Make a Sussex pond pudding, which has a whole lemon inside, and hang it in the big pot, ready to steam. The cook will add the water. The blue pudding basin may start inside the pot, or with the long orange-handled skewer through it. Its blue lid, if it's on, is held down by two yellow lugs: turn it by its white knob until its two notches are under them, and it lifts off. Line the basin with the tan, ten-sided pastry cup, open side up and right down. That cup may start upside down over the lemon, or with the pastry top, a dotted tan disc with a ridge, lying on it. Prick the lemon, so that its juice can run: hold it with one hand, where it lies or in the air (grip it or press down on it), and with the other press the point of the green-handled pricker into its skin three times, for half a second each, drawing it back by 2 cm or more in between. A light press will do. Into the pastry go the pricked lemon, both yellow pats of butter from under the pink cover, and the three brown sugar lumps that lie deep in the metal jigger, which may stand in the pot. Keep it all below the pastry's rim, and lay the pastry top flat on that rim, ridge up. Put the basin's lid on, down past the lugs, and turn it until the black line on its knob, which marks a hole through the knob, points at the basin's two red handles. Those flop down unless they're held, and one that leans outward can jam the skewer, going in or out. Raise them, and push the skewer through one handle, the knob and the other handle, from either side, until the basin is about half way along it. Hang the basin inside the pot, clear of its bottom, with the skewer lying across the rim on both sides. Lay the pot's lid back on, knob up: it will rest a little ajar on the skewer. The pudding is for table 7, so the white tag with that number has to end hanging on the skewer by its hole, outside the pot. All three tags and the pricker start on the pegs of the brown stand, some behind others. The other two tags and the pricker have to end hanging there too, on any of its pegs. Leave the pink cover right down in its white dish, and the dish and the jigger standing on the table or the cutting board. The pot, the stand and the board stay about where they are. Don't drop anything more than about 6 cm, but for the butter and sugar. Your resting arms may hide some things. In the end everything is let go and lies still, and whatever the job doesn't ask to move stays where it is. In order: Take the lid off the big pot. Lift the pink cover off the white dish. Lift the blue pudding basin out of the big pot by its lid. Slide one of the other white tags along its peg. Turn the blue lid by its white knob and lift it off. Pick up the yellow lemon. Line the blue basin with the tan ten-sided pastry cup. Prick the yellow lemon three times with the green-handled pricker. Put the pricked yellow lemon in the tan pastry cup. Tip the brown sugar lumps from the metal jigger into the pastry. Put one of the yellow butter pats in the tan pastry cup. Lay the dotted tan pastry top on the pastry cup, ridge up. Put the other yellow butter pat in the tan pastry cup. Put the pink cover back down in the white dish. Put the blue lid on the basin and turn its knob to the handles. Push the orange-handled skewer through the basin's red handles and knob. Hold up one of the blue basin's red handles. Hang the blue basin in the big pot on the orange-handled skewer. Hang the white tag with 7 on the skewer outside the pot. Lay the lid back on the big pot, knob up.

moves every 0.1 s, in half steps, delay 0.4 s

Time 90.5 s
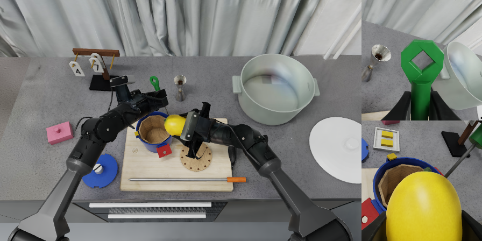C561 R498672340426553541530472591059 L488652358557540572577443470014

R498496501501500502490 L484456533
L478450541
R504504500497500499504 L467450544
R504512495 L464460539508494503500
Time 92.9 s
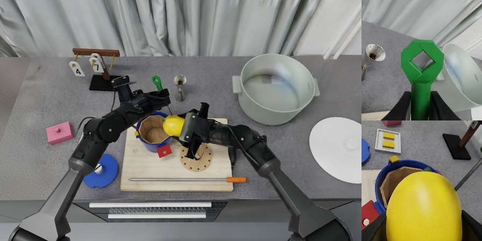C561 R496671340425553541529471591059 L490651358558538572575440471014

R496518484495494496500 L476462531508494498500
R494518485495494496500 L483470523509492495500
R494518485495494496490 L485472519509492495500
R495514487496496497490 L485470519509492495500
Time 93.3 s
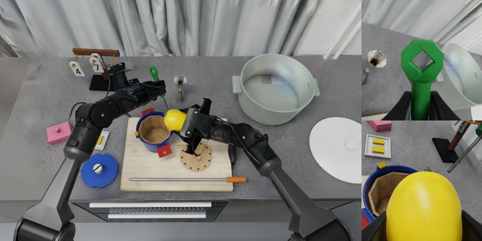C561 R497668343426550545534469589059 L486646363559543568576441471014

R497510490498496496504 L487470518511492494500
R498506496 L488474515509494495500
R498500496502498499490 L490480512507496496500
L495486507505498497500
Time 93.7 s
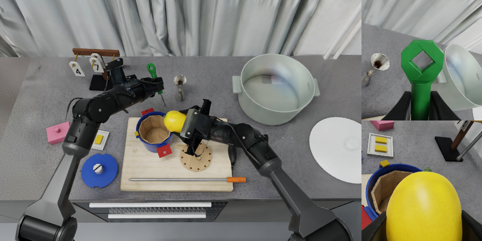C561 R497669342426551544533471590059 L486646364559543568576442471014

R500500500500500500504 L498492505
L501498502
R500498500500500500490
hold
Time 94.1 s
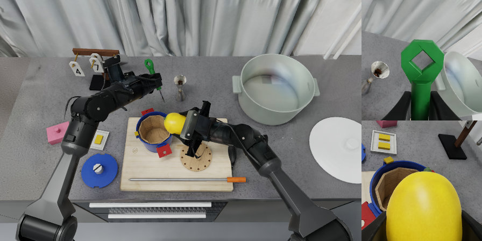C561 R497670341426552542531471590059 L485643366558540571576442471014

R500498500500500500504
hold
R500498500500500500490 L483512511505494506500
L466520525511488512500
